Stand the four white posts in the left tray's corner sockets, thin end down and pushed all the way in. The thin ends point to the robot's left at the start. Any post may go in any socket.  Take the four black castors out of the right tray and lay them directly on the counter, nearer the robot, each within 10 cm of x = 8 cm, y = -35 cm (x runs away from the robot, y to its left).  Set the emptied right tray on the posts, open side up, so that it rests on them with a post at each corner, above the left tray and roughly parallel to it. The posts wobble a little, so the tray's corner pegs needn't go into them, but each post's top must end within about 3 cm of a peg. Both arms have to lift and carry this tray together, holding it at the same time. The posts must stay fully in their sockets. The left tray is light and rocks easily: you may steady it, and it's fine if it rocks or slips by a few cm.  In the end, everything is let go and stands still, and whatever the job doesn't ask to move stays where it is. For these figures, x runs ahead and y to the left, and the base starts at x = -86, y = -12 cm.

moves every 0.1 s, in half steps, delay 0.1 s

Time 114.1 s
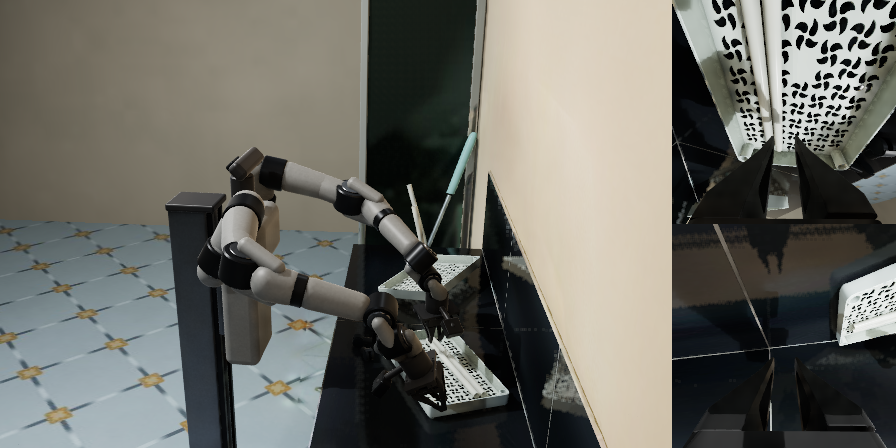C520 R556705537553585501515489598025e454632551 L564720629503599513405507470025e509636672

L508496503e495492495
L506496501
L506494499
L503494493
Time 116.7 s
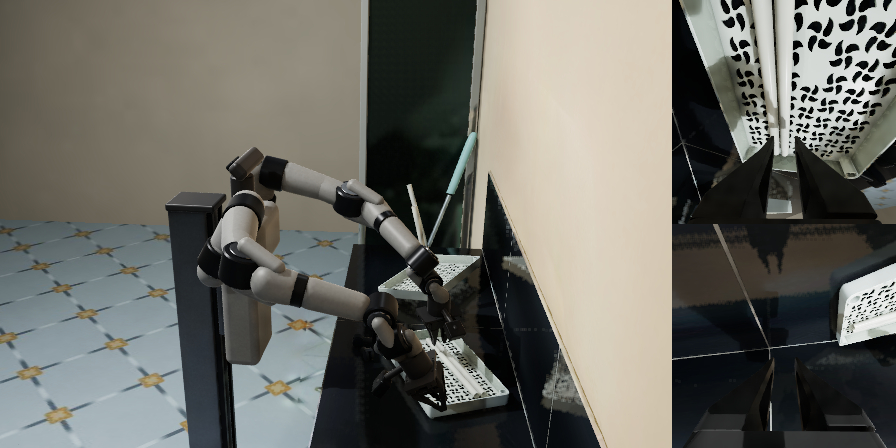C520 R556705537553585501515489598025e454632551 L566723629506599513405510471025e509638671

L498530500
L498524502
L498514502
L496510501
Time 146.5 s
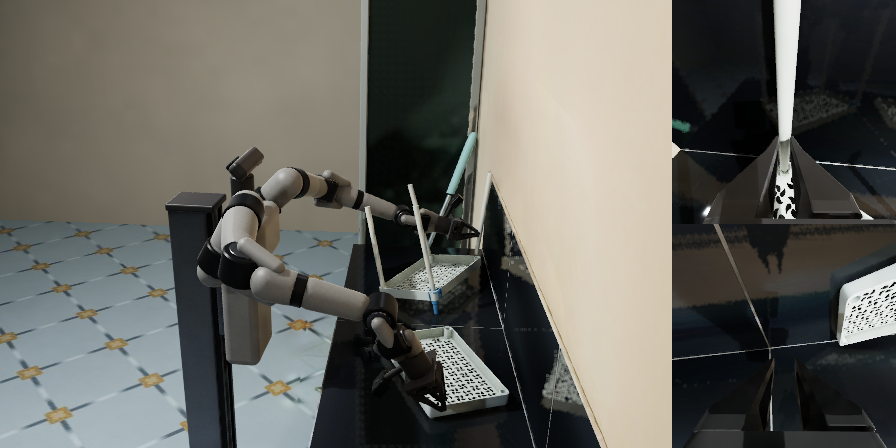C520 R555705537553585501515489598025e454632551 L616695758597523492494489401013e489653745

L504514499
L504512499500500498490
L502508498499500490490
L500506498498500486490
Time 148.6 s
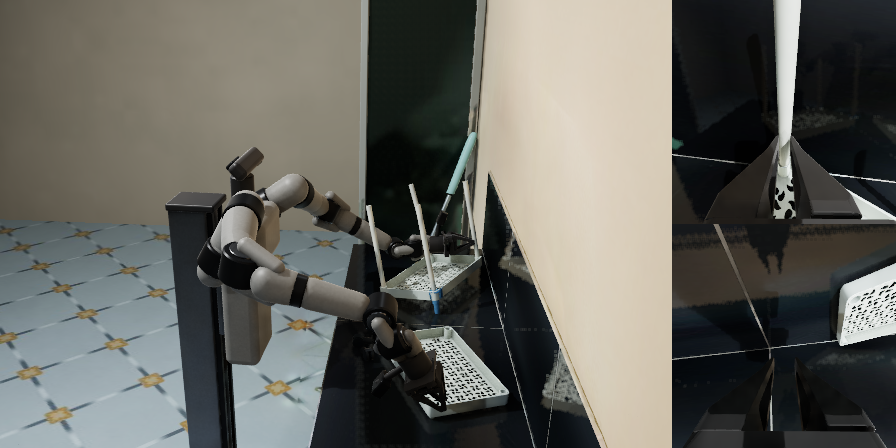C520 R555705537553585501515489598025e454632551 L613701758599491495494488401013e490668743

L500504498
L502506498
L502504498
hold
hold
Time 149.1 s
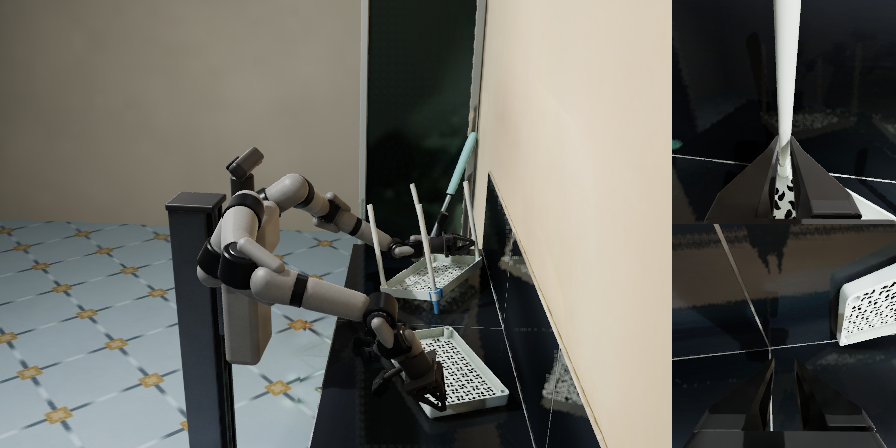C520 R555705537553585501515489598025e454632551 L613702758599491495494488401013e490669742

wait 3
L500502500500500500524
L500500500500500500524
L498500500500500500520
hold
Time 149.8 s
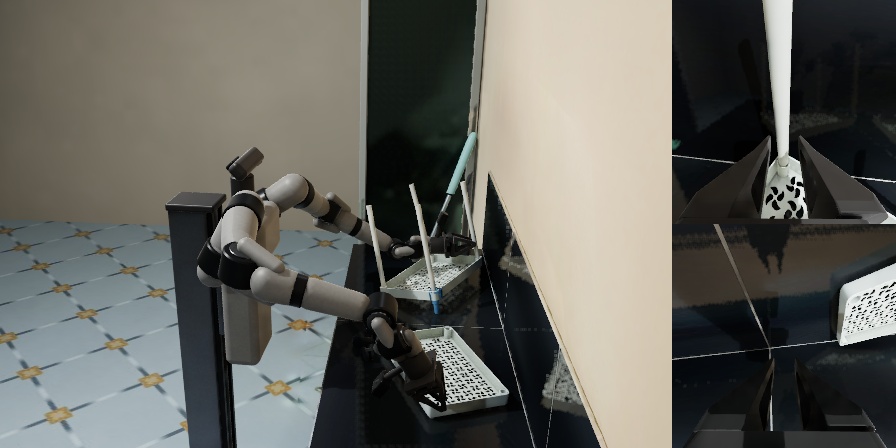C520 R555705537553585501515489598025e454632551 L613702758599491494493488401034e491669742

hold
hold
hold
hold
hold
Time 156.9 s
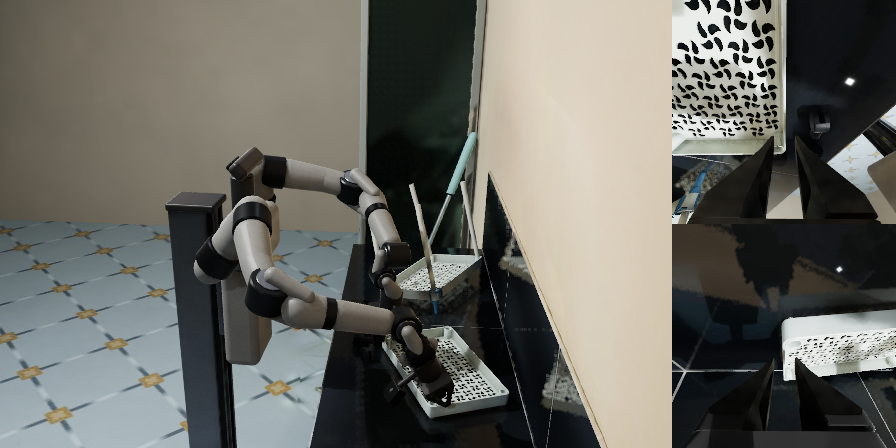C520 R562723566542588522474488596025e467648553 L533722631496599510403499474025e511634687

R513516504 L504512497
R512514502 L503506492
R510510501 L502508498
R508508501 L502512500e494488487
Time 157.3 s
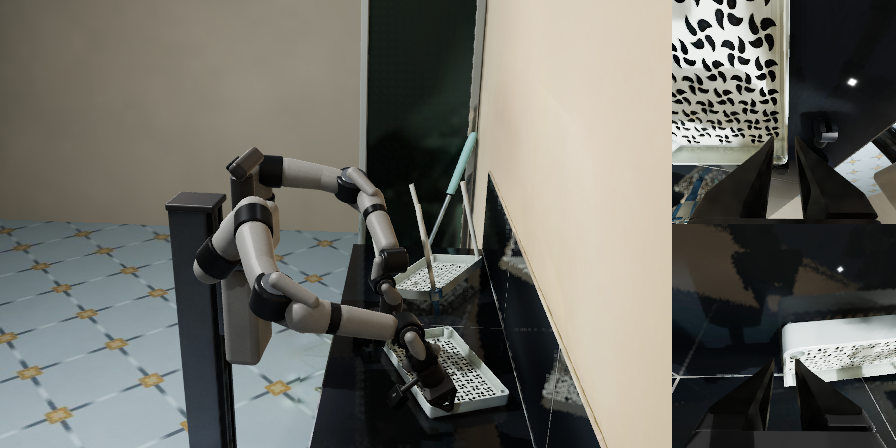C520 R563726567542588522474488596025e469651554 L534725631498599511403500474025e510632684

R510510501 L500516500e494488485
R510510501 L500510500
R508506503 L503502493
R506502501 L501500496
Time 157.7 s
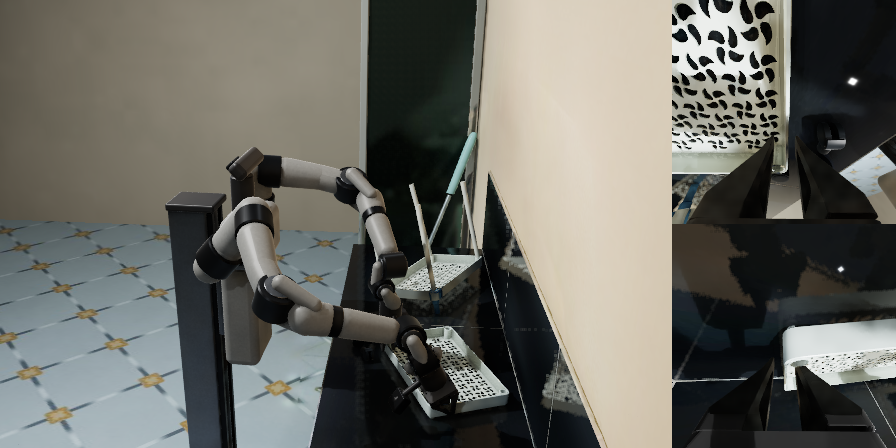C520 R565728567542588522474488596025e470652554 L533729632497599511403500474025e509631683

R504498497 L501498496
R503498495500498500475 L501498496500498500476
R503498495500500500475 L502498498500498500476
R502498498500500498489 L502498498500500498490
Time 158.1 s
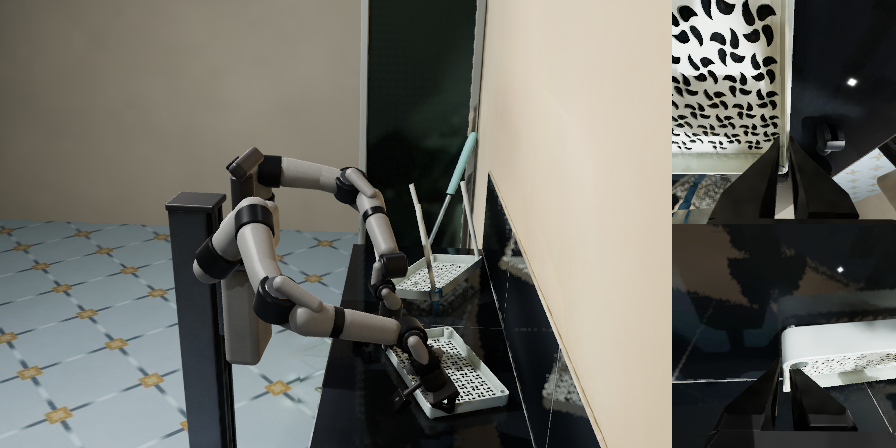C520 R565729567542588522473489596008e470653555 L533729632497599511404500474007e509631682

hold
L504498499
hold
hold
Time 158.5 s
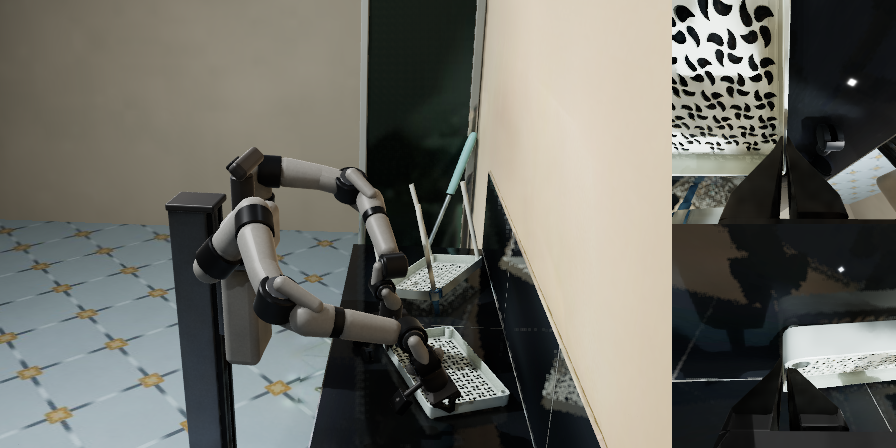C520 R565729567542588522473489596004e470653555 L533729632497599511404500474003e509631682

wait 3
R500484500 L502484498
R500472500 L502472498
R500442500 L500444502
R502418500 L502420502
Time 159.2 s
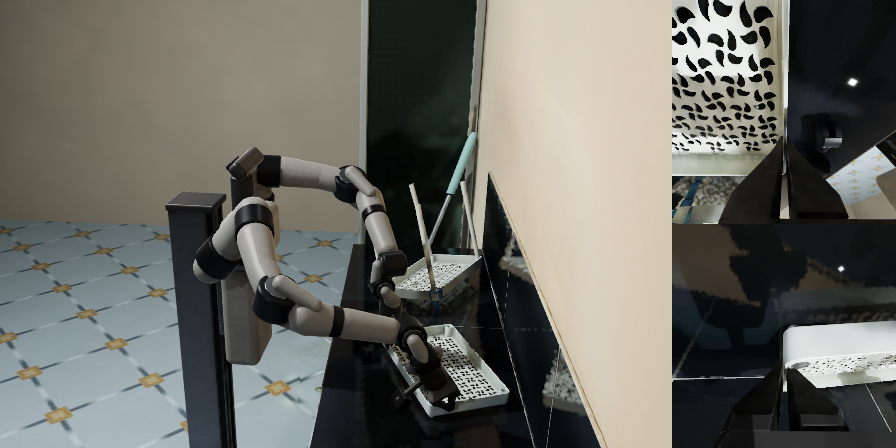C520 R565727568542588522473489596004e469651554 L533726632498599511403500474003e508629683

R496392499500506498496 L507400503500504498498
R486384500499510496497 L505394509500508498498
R478378501499512496497 L504390514497510496498
R476374501499512496497 L504390516497512496498e455424525
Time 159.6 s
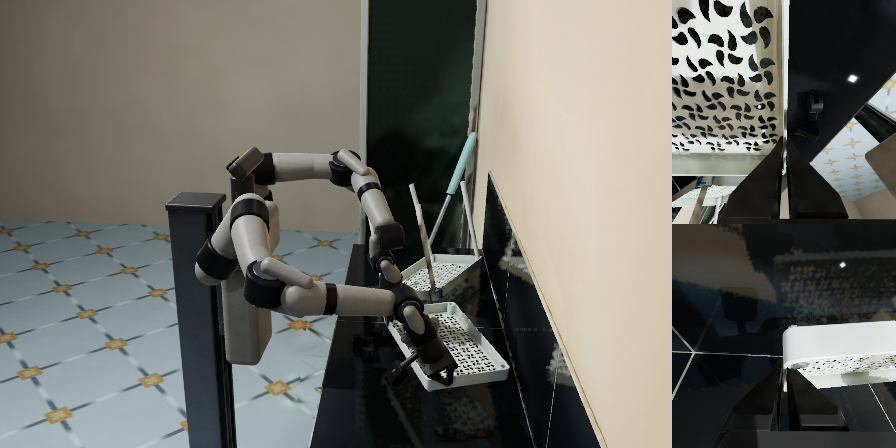C520 R563709568544588520478489597004e465641552 L533708633499599511402501478003e504618687

R474374500499512496497 L505390518499512496498e446422520
R474374502499512494497 L506388515499512496498
R472376500499514494497 L506388513499512496498
R473376506499512494497 L503390518499512496498
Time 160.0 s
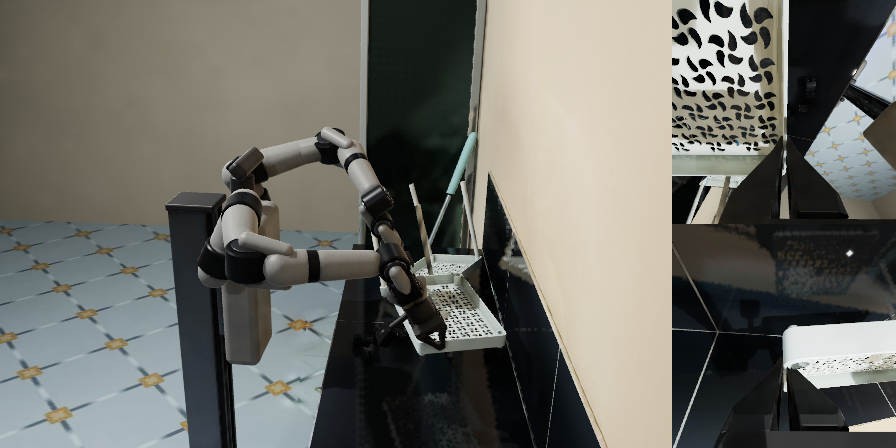C520 R557686568548587515487490599004e456629552 L535687636502600509401503488003e495605692

R473376506499512494497 L503392518499512496498
R475376506499512494497 L505392518499512496498e425444511
R472386514499512494497 L503398524499512496498
R473392522499514494497 L507406531499512496498
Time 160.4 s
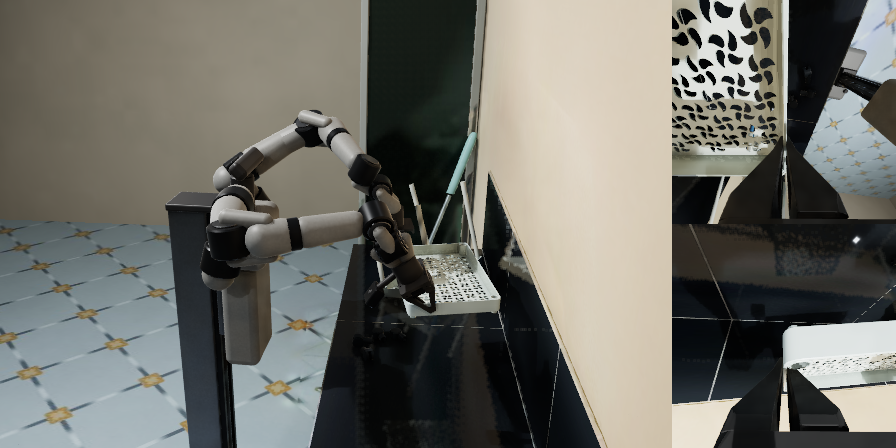C520 R551665569551586510496491600004e448619554 L535666639505600508400505497003e482594695

R471402535499514494497 L508416541499512494498
R472408542499514494497e464468515 L507424548499514494498
R471422553499514492497e464472513 L508436557499514494498
R472434561499514492497 L509444565499512496498
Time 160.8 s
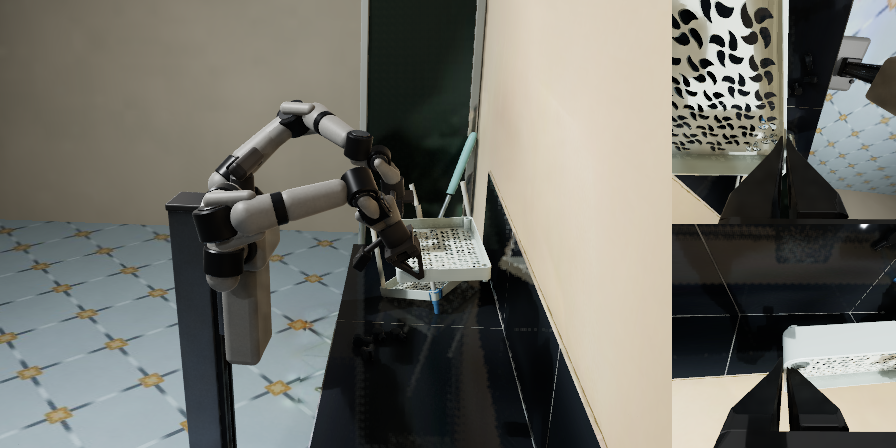C520 R546649576553585503507492599004e442612558 L537650647509599507401509508003e471590702

R471446567499514494497 L508458570500512498498
R474450570499514494497 L509464574497512496498
R473460581499514492497 L510474581497512496498
R472466589501514492497 L511478589499514496498
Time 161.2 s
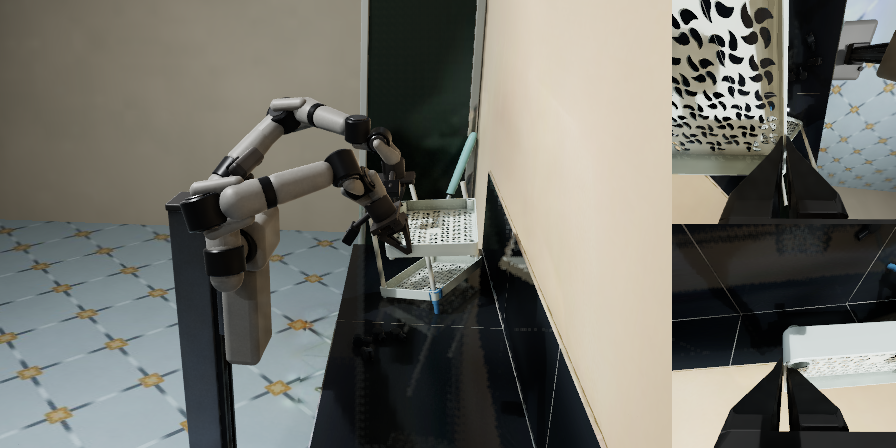C520 R540640589555583496518493598004e436607561 L540643661513599505402512519003e463590712

R472476597499514494497 L510488598500514498498
R472480601499514492497 L511494602500512498498
R475488607499514492497 L512502607500512498498
R475490609497516494497 L512504607498514498498
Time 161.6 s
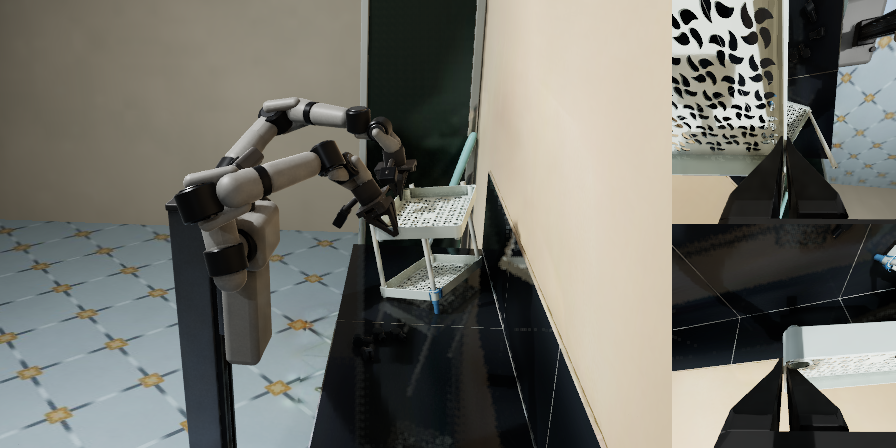C520 R534638608558581489529492595004e434604564 L543640679517598503406516530003e456594724

R476492613497514494497 L514508609498514498498
R476492615497514492497 L514508607498512498498
R476494613499514492497 L513508605500512500498
R476494615499514492497 L513508605500514500498
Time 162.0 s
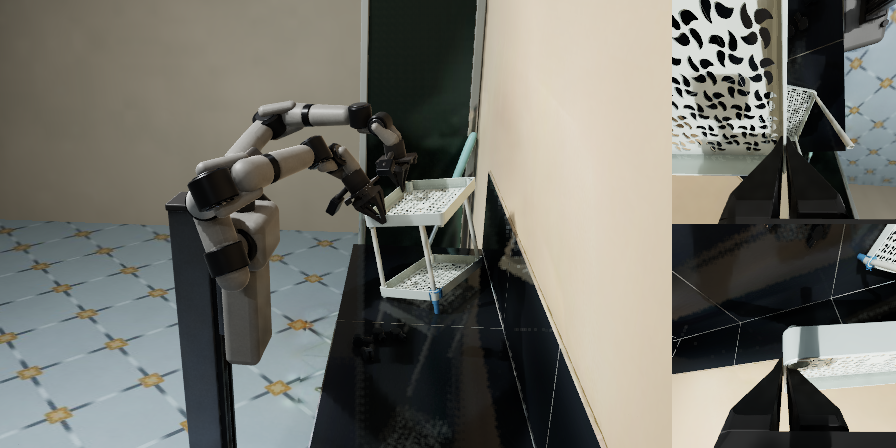C520 R529639630558579481541492591004e440599571 L546641700521598500411519541003e451599733

R477496617497514494497 L514508607498514500498
R479494618497514492497 L514510609498512498498
R481492618497514492497 L516508607500512498498
R481492620497514492497e522456626 L517506603500514498498
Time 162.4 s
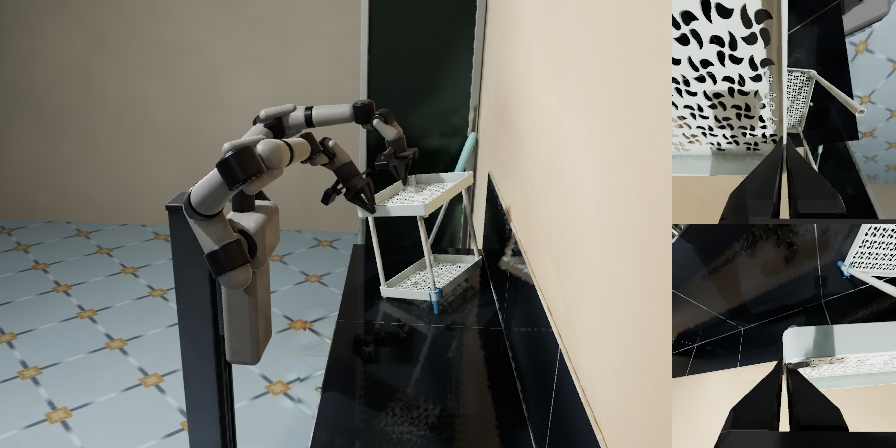C520 R524640653557578474551491586004e451592585 L549642720522597496417521552003e450603738

R489490574497508494497e500470585 L509504563500506498498
R498488527497500492497 L501506524
R504490499
R506490497
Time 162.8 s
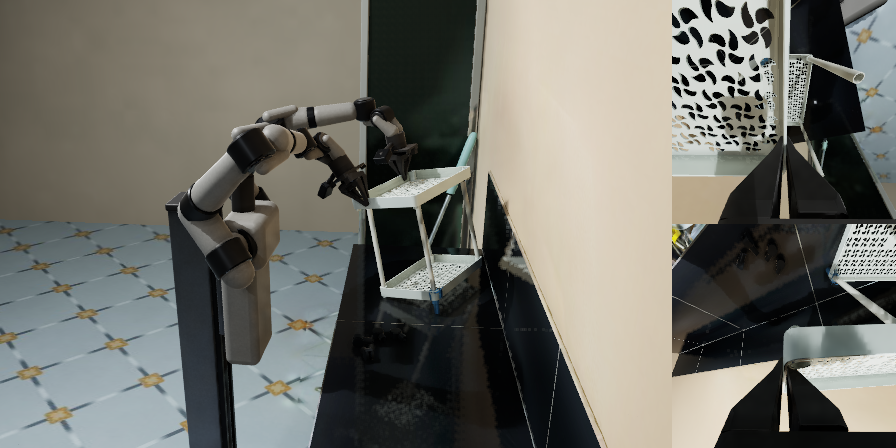C520 R521640666557577470554492584004e455587599 L550642731524597495420523555003e451605740

R506490499
R506488499
R506490499
R506490499
R504490501
R504490501
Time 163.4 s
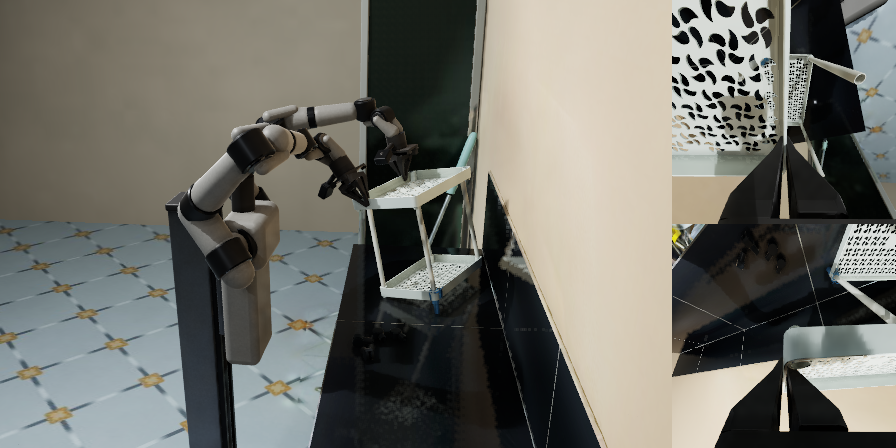C520 R521640665557577470554492584004e454587599 L551643731524597495420522555003e452605740

R504490499
R504490499 B500505501
R504490501 B499510501
R504490501 B499515500
R504490501 B499518500
R504490501 B499519500
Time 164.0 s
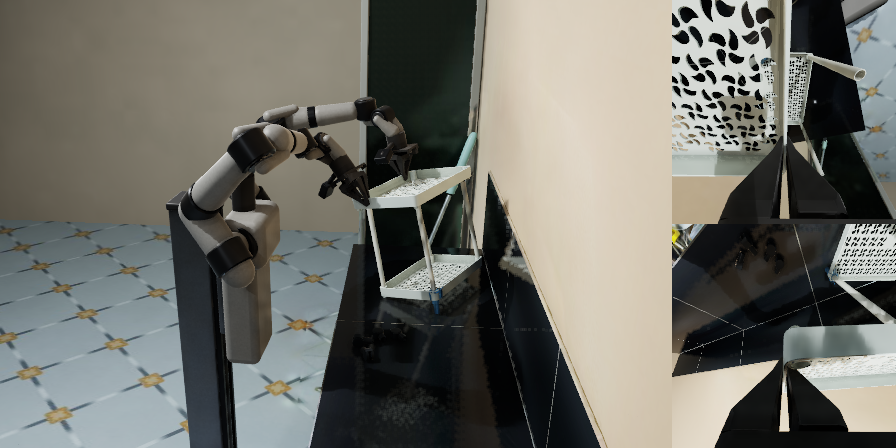C520 R522640667557577470554492584004e455587601 L551643733524597495420522555003e452605741

R504490501 B499519500
R502492502 B500518500
R502492502 B500518500
R502492502 B500518500
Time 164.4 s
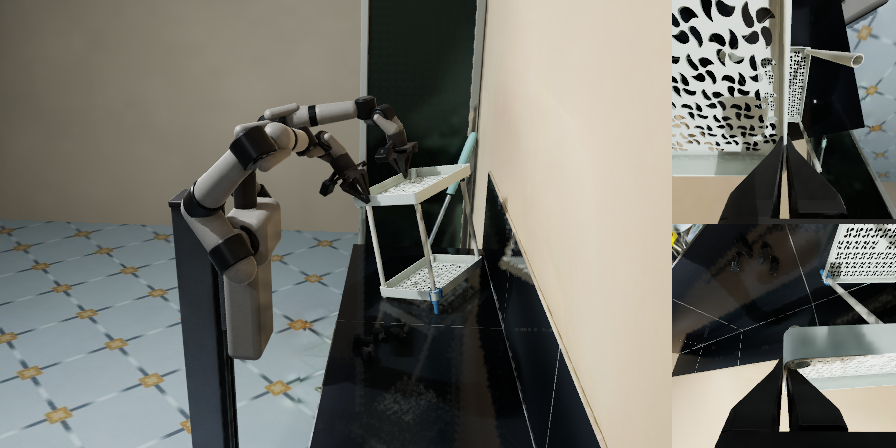C520 R522640672557576470554492584004e455587606 L551642737524597495420523555003e452605746

R502492502 B500519500
R502492502 B500519500
R502492502 B500519500
R502494502 B500519500
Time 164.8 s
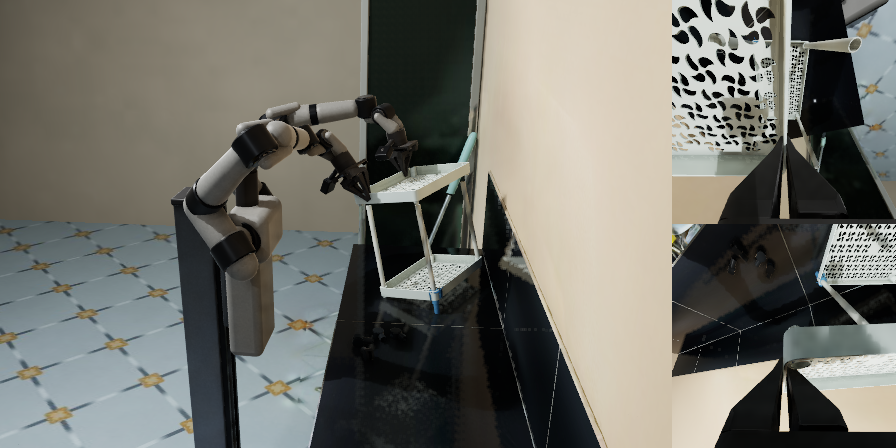C520 R523640677557576470554492584004e455587611 L552642742524597495420523555003e453605751

R502494500 B500519500
R500494500 B500519500
R500494500 B500519500
R502496500 B500519500
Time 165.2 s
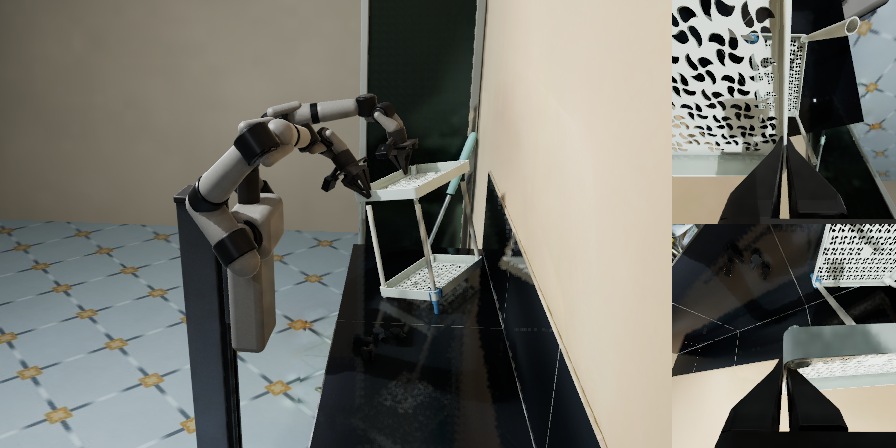C520 R523640682558576470554492584004e456587616 L553642747524597495420523555003e453605756

R502496500 B500519500
R500496500 B500519500
R500496500 B500519500
R502496500 B500518500
